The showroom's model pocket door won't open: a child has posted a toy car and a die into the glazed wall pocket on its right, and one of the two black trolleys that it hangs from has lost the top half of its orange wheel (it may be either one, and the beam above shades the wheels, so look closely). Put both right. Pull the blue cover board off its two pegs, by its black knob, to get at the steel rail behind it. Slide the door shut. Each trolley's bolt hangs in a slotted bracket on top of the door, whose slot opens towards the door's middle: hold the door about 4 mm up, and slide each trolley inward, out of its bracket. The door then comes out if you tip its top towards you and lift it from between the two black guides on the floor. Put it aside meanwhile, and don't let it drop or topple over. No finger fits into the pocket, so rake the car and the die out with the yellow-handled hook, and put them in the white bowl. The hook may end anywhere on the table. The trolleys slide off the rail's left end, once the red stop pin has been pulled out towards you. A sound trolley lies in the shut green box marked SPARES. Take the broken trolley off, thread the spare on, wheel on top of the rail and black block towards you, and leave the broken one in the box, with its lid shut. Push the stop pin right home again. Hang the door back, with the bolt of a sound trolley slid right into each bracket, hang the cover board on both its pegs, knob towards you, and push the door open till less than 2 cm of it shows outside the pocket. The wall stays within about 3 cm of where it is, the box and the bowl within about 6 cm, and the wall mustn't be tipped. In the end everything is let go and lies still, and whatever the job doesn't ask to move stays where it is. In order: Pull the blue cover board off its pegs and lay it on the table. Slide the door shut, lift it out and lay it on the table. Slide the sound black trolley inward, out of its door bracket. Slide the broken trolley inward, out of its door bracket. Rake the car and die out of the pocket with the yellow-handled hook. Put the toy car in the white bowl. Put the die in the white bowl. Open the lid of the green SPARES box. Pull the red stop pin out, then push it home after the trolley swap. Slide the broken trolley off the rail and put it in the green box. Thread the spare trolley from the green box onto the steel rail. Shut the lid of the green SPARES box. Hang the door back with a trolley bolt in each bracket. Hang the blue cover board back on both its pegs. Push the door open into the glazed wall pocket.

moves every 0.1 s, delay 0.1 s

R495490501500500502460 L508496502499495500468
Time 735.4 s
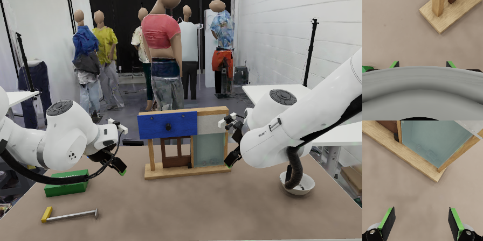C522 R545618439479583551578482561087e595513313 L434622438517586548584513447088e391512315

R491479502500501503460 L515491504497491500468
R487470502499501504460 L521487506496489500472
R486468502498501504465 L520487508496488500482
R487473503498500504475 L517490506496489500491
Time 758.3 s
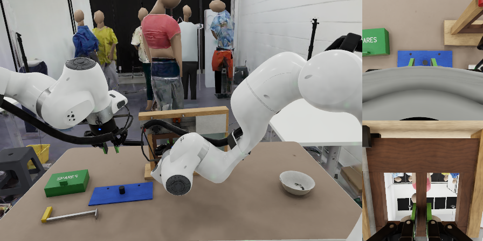C522 R485613470491514599400500491017e576531364 L435599432496590543599500510034e386514300

L494500496
L497500497
L500501498
L502501499
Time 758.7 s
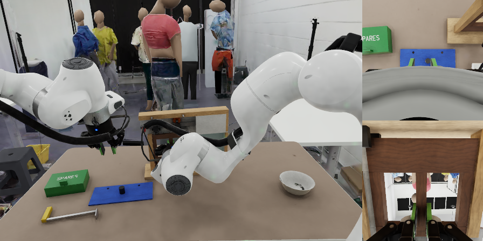C522 R485613470491514599400500491017e576531364 L433599431495591541599501510034e386514299

hold
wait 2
L509500508503502500500
L517499516507504500500
L524498523511504501500
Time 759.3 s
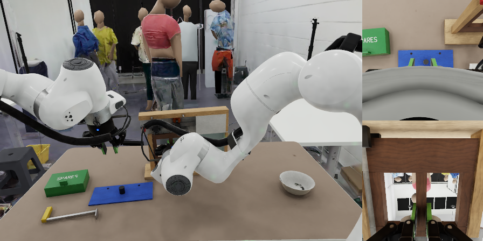C522 R485613470491514599400500491017e576531364 L436599432497590544600500508034e386514300

L524497524512503501500
L525496523511503501500
L525496523510502501500
L526494523510501501500
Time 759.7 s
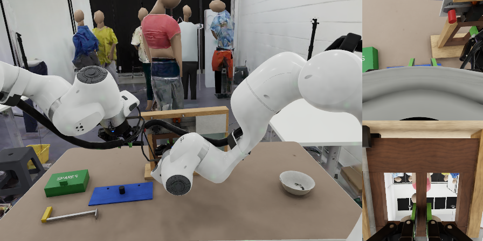C522 R485613470491514599400500491017e576531364 L447598441499582558600499502034e392513307

L527493522509500501500
L527492521508499500500
L527492522508499500500
L528493521508499501500
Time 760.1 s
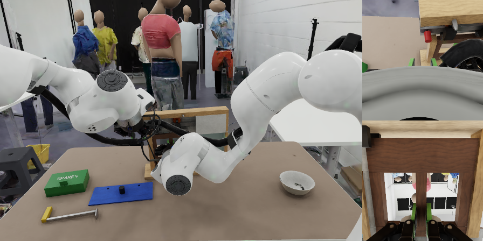C522 R485613470491514599400500491016e576531364 L458595450499574568600500501034e398512315

L528493521508499501500
L524493519508498500500
L521494518507499500500
L511501516504499501500
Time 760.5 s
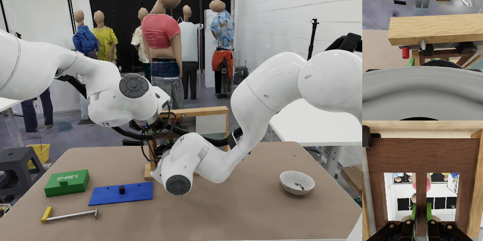C522 R485613470491514599400500491016e576531364 L469592458499566575600500502034e401513324

L504506515
L498510514
L499509514
L505505509
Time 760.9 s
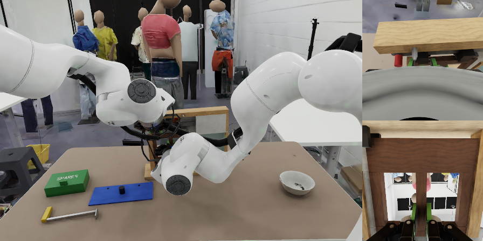C522 R485613470491514599400500491016e576531364 L471595463497565576600500503034e402514332

L510501505
L514498502
L514498502
L514499503
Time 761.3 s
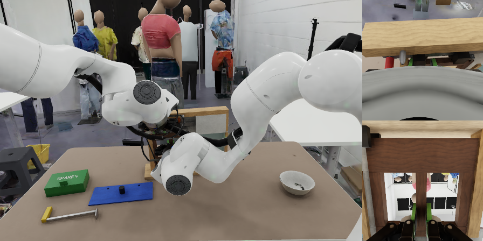C522 R485613470491514599400500491016e576531364 L475596465498564576600500503034e402515336

L513499503
L512498502
L510498501
L504494495
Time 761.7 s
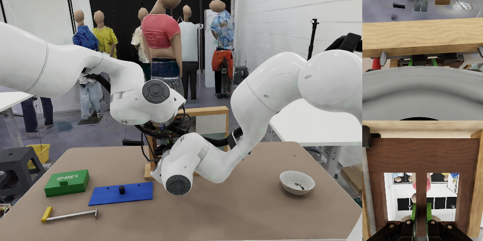C522 R485613470491514599400500491016e576531364 L480596466498565576600500503034e403516338

L500488488
L496486485
L495488485
L488493487
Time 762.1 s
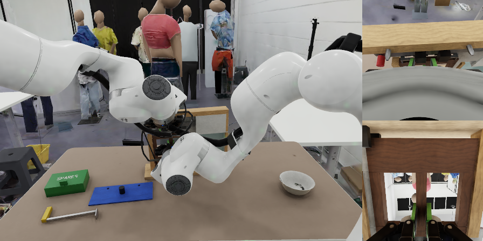C522 R485613470491514599400500491016e576531364 L481592461497564577600500503034e403515333

L483494488
L477497486497500499500
L476502484494500499500
L473506483491499500500
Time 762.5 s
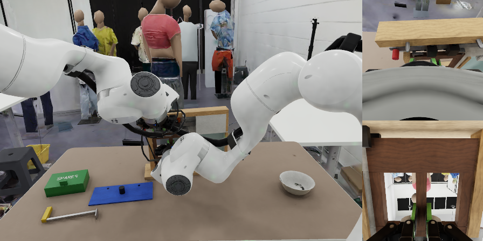C522 R485613470491514599400500491016e576531364 L474590456498566575600500503034e402513324

L471506482491499500500
L472506480491499499500
L471506480492499499500
L471506480491499500500
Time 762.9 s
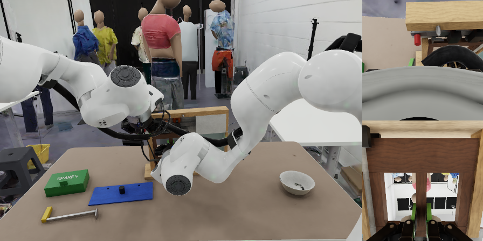C522 R485613470491514599400500491016e576531364 L462593449497575566600499505034e399512315

L471506480491499500500
L472506481491499499500
L472506481492499499500
L475506482492499500500
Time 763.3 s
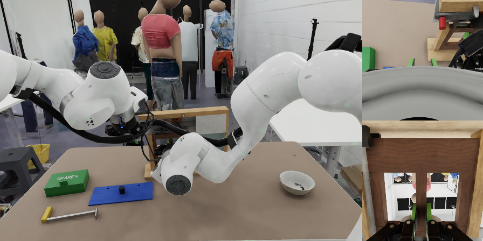C522 R485613470491514599400500491016e576531364 L449596441496583556600499507034e394512307

L479504484493499500500
L489502491496500500500
L490502494497500500500
L489503492497500500500
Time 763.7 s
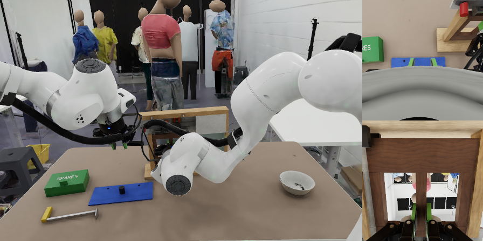C522 R485613470491514599400500491016e576531364 L442597436496587549600500509034e391513303

L491502493
L493500494498500499500
L494502494497499500500
L494501497
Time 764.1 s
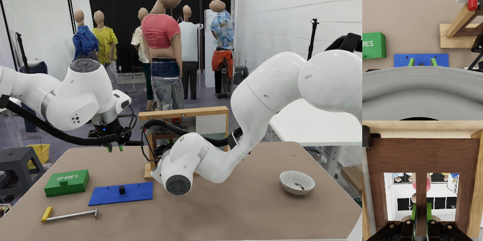C522 R485613470491514599400500491016e576531364 L438598433496589545600500509034e389513301

L496499497
L495500496498500500500
L495501496
L495500496
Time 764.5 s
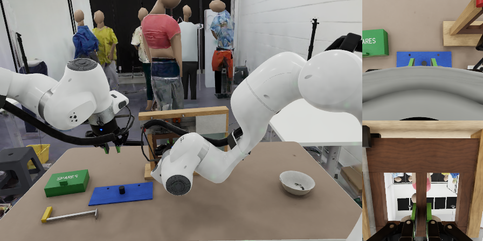C522 R485613470491514599400500491016e576531364 L436599432496590543600500510034e389514300

L496501496499500500500
L493501495
L493501496498500500500
L497500497
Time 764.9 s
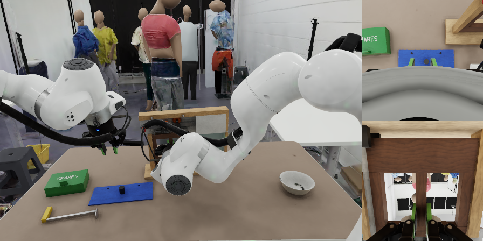C522 R485613470491514599400500491016e576531364 L434599431496591542600500510034e388514299

L499500498
hold
hold
hold
R502500499501500500490 L489504497496499499512
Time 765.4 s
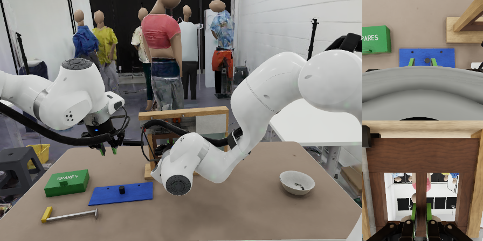C522 R485613470491514599400500491016e576531364 L434599431496591541600500510034e387514299

R503500498503500501490 L480508496492499499512
R503500495505500501490 L472511495489499498509
R501500492507500501490 L473511495488499498500
R500500491507500501490 L472512495488499498500
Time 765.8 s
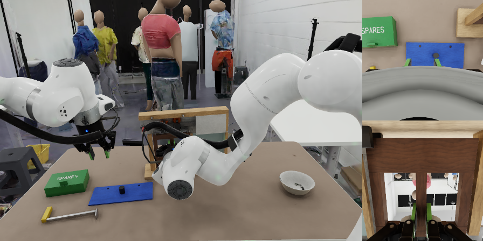C522 R486613469491509599400500491016e575531364 L425603428497595530599499512047e386514300

R501500492507500501490 L472511496488499498500
R502499494507500501490 L472512495488499498500
R501498494507500501490 L472511496488499498500
R500494496504500500490 L471512496488499498500
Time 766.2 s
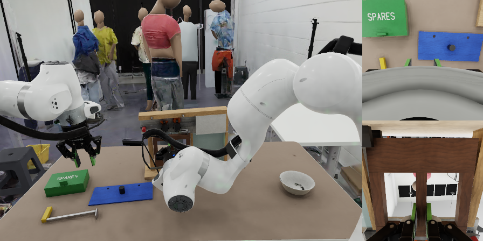C522 R486612466491500600400499491016e573532364 L414608426499599514599499514047e385513304

R500489498 L471511496488499499500
R502486497 L471511496488499499500
R502488494 L472511497488499498500
R503492485497500500490 L471512496488499498500
